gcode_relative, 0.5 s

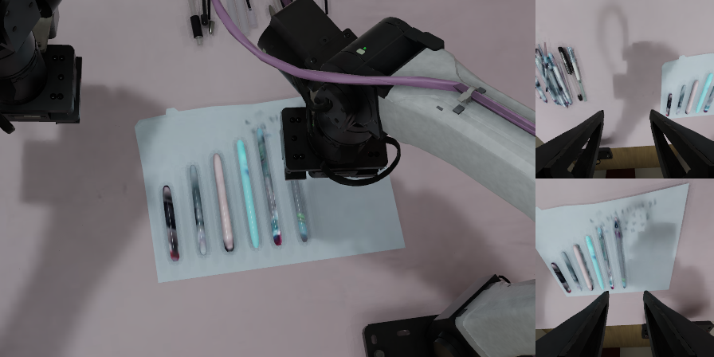R 211 -175 108, -1 0 -100, -7 -100 0, 43. L 286 119 142, -1 0 -100, -10 -99 0, 58. Camera -1 2 851, 26 -15 -95, -14 -98 12

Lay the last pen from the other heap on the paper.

T1 G91 G1 X1.8 Y-60.6 Z12.3 A-0.1 B0.0 C-1.6 S52.5
T2 G91 G1 X0.0 Y0.0 Z0.0 A0.0 B0.0 C0.0 S58.5
